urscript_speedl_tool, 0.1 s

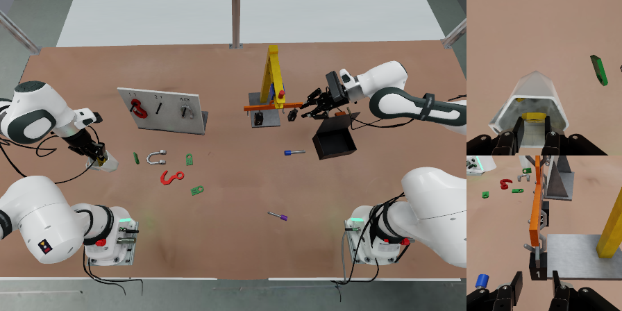R 293 793 503, -79 61 -7, -8 1 100, 41. L -570 826 306, 3 97 -25, 100 -4 -4, 28. Camera 935, -1 93 36, 100 1 0

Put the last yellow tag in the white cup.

speedl(in_tool([0.000, 0.000, 0.000, 0.00, 0.00, 0.00]), a=5) # right
rq_move(137) # right
speedl(in_tool([0.003, 0.004, 0.006, -0.02, -0.01, -0.02]), a=5) # left
rq_move(134) # left
